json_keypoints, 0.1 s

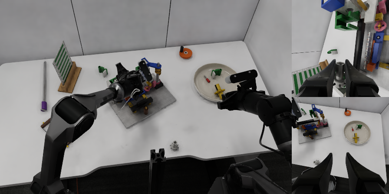R 197 -271 299, 68 16 -71, 21 -98 -2, 26. L 431 54 130, 69 15 -70, -62 -38 -69, 16. Camera -291 43 1039, 57 -6 -82, -10 -99 0
{"right": {"points": [114.8, -289.9, 384.5, 191.8, -248.6, 299.1, 201.4, -293.9, 298.3]}, "left": {"points": [347.9, 35.6, 214.4, 420.0, 47.0, 117.4, 442.3, 60.8, 142.3]}}

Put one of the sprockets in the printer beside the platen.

{"right": {"points": [114.8, -289.8, 384.5, 191.8, -248.5, 299.1, 201.3, -293.6, 298.3]}, "left": {"points": [349.3, 37.7, 208.1, 426.2, 51.7, 116.5, 438.5, 59.3, 130.3]}}
